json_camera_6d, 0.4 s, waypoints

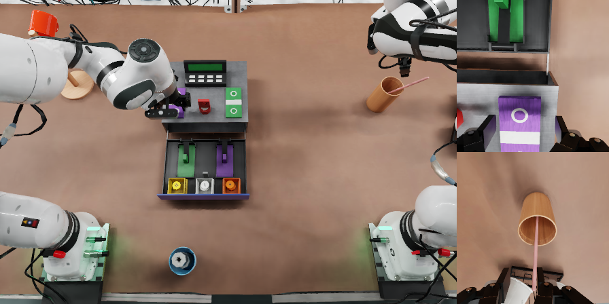R 555 -262 938, 46 43 78, 22 -90 37, 36. L -190 -148 1023, 0 25 97, -100 2 0, 74. Camera 1033, -1 -36 -93
{"right": {"position": [0.555, -0.262, 0.938], "rotation": [-0.861, 0.000, 0.508, 0.219, -0.902, 0.372], "gripper": 0.036}, "left": {"position": [-0.190, -0.148, 1.023], "rotation": [0.016, 0.967, -0.253, -1.000, 0.015, -0.005], "gripper": 0.074}}

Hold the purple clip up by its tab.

{"right": {"position": [0.499, -0.235, 0.942], "rotation": [-0.882, 0.141, 0.449, 0.038, -0.930, 0.366], "gripper": 0.036}, "left": {"position": [-0.183, -0.149, 1.035], "rotation": [0.020, 0.964, -0.266, -1.000, 0.022, 0.005], "gripper": 0.074}}
